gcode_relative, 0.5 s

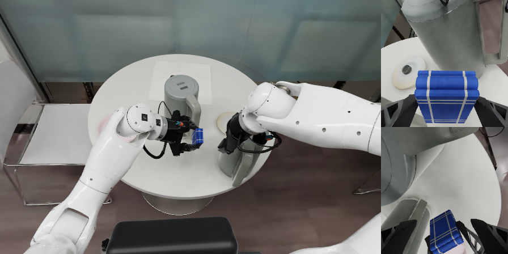R 442 -167 263, 30 23 -93, -86 49 -16, 58. L 490 -94 198, 22 -76 -62, -94 1 -34, 51. Camera 7 4 870, 62 -9 -78, -6 -100 7

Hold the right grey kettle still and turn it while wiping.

T1 G91 G1 X-18.2 Y-48.7 Z-3.9 A-7.5 B11.8 C77.4 S58.2
T2 G91 G1 X0.0 Y-0.2 Z0.8 A-0.1 B-0.1 C0.0 S10.7
